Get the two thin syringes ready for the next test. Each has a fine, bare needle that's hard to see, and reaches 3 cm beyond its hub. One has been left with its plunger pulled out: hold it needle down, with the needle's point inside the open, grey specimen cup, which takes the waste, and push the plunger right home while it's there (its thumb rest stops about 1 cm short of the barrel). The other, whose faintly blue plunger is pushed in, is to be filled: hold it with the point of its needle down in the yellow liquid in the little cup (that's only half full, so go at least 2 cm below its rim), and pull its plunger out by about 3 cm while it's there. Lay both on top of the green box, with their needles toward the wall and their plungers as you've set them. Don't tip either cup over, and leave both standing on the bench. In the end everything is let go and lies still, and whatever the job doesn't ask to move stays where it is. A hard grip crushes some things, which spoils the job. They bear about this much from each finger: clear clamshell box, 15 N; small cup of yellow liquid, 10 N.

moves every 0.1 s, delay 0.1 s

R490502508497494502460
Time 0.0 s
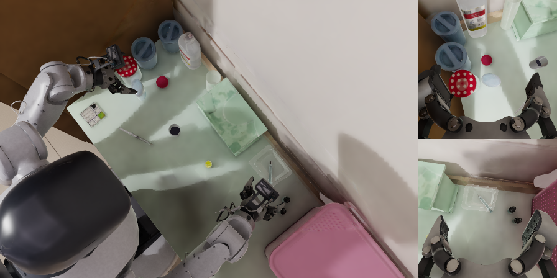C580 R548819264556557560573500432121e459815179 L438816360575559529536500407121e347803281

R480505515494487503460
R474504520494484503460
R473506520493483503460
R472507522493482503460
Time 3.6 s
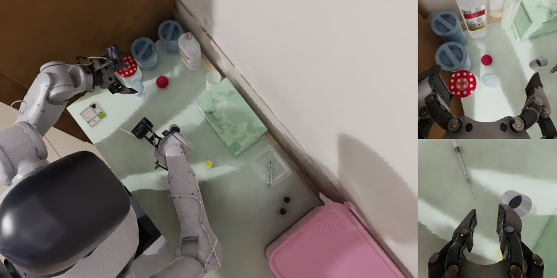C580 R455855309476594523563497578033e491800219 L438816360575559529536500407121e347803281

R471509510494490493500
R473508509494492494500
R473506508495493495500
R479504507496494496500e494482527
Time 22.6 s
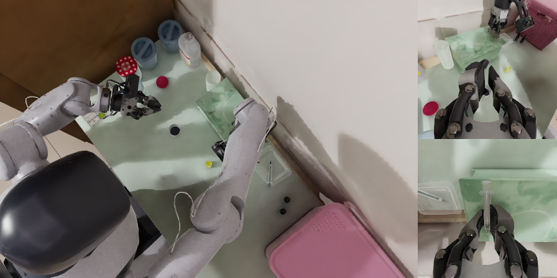C580 R526839310492599494439500579009e505748244 L463807328597524490495480402000e335795290

R500500500
R500500500
R500499500
hold
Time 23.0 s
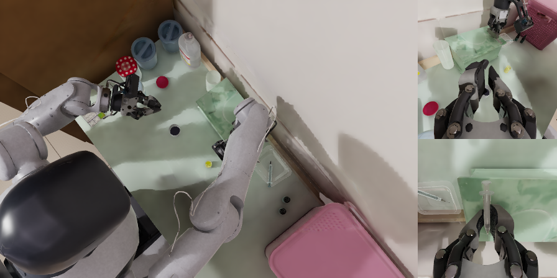C580 R527840310492599494439500579009e504749245 L463807328597524490495480402000e335795290

hold
hold
R499499500500500500518
R499498500500500500518
R499499500500500500514
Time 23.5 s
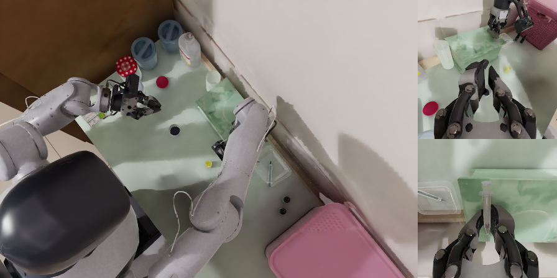C580 R526840310492599493439500579017e504748245 L463807328597524490495480402000e335795290

R502498501
R504481498501499499500
R505463495501497499500
R514475486502492498500
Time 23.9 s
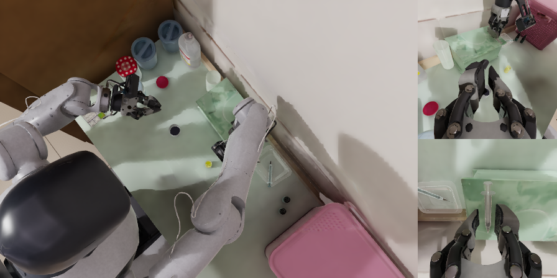C580 R527834309493600493437501577025e507745242 L463807328597524490495480402000e335795290

R521498478502487496500
R517510477500489497500
R518511477500488497495
R521512477501484496495
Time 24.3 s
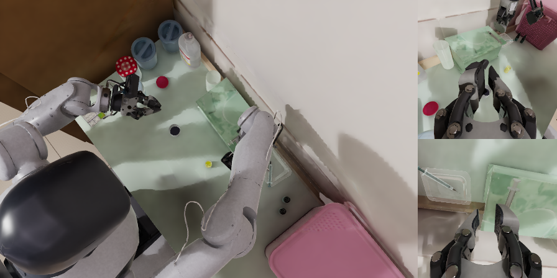C580 R534835302498600495423502564024e512738236 L463807328597524490495480402000e335795290

R515508482501490497500
R515508483500490498500
R519511481500484497500
R524519478499483497500
